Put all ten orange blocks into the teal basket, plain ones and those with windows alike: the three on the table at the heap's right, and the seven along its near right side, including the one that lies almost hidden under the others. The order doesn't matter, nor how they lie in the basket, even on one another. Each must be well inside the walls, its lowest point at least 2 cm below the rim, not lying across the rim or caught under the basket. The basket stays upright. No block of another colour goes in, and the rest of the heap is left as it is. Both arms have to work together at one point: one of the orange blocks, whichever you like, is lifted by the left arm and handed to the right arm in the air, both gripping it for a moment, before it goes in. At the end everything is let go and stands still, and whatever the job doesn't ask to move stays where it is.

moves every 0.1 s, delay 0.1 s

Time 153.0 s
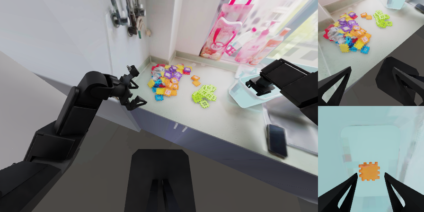C559 R650614343517598504526499403065e627541276 L481582314562571534548500412099e402586249

R504452501
R508433503
R506422509502486498500
R500427507499473499500
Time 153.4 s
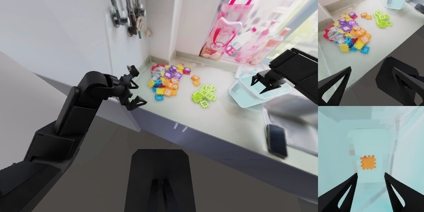C559 R649598343514599503529499404065e631533274 L481582314562571534548500412099e402586249

R486451509497468498514
R471471516497468498514
R451490524496466499508
R440499529496465500500
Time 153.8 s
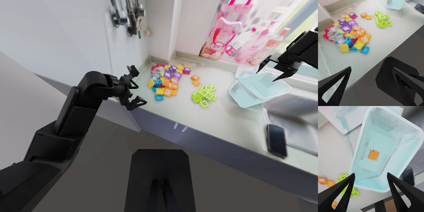C559 R640583348511599504571495430078e632520274 L481582314562571534547500412099e402586249

R434499534497464501500
R436498534497465500500
R441499532497467499500e472490534
R443501532497468500500e467489535
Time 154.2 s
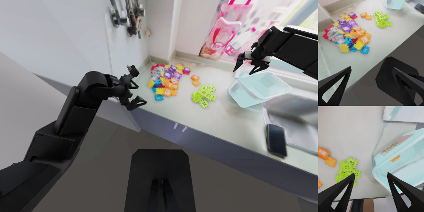C559 R612585361506600504597495476078e624520285 L481582314562571534548500412099e402586249

R449502532496469499500
R452505532496470499500
R453510532497471499500
R454512532497471499500
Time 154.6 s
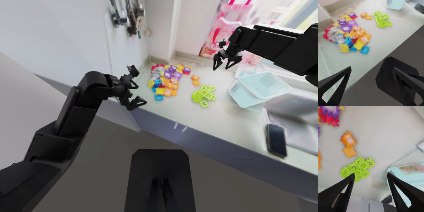C559 R588589372501600500596499527078e607520298 L481582314562571534548500412099e402586249

R457517532497471499500
R458523532497473498500
R476528524498484497500
R491519514498491496500
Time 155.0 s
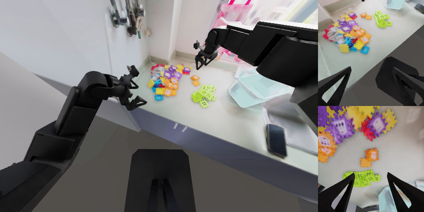C559 R566595383499600498577502564078e583523310 L481582314562571534548500412099e402586249

R506512505498497496500e444510511
R511509506501502497500e464508506 L503500502505502499500
R525505504501504489500 L499510499e500501507
R509500501500504501500 L499506499e500501509
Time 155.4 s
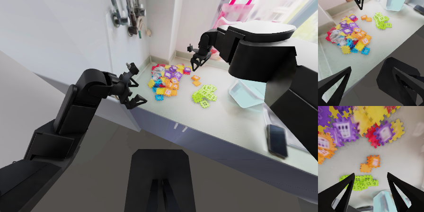C559 R566598384503600497573500568078e566525314 L482580314563569535547502412099e402586250

R507500501 L499506499e501501510
R507500501 L499505500e501501510
R506501502e501503500 L499506499e502502509
R507500502 L500504500e503502508
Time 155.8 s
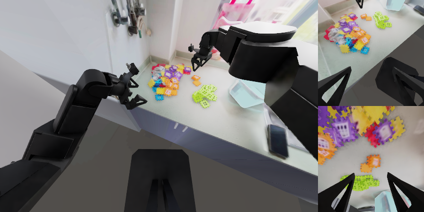C559 R567599383502600496575501567078e566526314 L481582315564570532545500411099e400587252

R508498503501502498500 Le503500509
R504498502 Le503500509
R502498502 L500502500e503500509
R501498502 L499502500e503500509
